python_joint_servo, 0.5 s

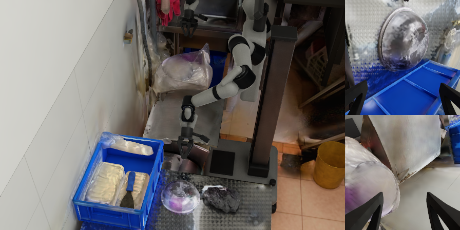R joints -61 76 -57 -102 7 -62 -57, 401 -163 307, -9 66 -75, 37 72 59, 53. L joints -33 96 -53 -110 -87 -52 -57, 300 573 126, -3 75 -66, -2 66 75, 90. Torso joints 600. Base. Camera 114 1875 1627, 13 -72 -69, -98 -18 0
right.servo_j([-1.064, 1.335, -0.998, -1.785, 0.125, -1.084, -0.991])
right.gripper.move(0.053)
left.servo_j([-0.579, 1.678, -0.931, -1.926, -1.514, -0.916, -0.993])
left.gripper.move(0.090)
torso.move(0.600)
base.move(0.000, 0.000, 0.000)

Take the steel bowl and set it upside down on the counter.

right.gripper.move(0.054)
left.servo_j([-0.638, 1.714, -0.944, -1.989, -1.441, -0.947, -1.050])
